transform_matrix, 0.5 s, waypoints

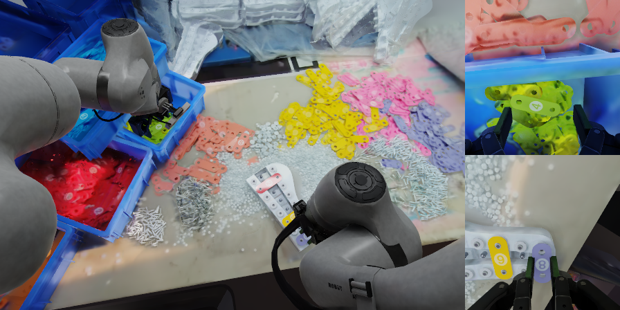R 270 -208 55, -2 -1 -100, -91 -41 2, 24. L 645 141 50, -1 2 -100, -75 66 2, 79. Camera 154 -2 790, 44 -7 -90, -16 -99 0
right matrix: 0.411 -0.912 -0.018 0.270 -0.912 -0.411 -0.012 -0.208 0.004 0.022 -1.000 0.055; gripper: 0.024
left matrix: -0.656 -0.755 -0.012 0.645 -0.755 0.656 0.019 0.141 -0.007 0.021 -1.000 0.050; gripper: 0.079

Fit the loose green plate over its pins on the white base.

right matrix: 0.416 -0.909 -0.018 0.269 -0.910 -0.415 -0.012 -0.210 0.003 0.022 -1.000 0.051; gripper: 0.000
left matrix: -0.675 -0.738 0.004 0.657 -0.738 0.675 0.007 0.139 -0.008 0.002 -1.000 0.057; gripper: 0.078
